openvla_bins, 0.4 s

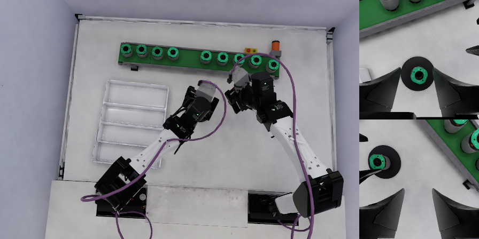R 211 -88 969, -42 -36 83, 76 -65 10, 56. L 88 -74 991, 39 -61 69, 89 45 -10, 66. Camera 1064, 0 -15 -99

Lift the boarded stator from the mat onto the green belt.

128 128 128 129 127 127 154 128 128 127 128 128 128 180
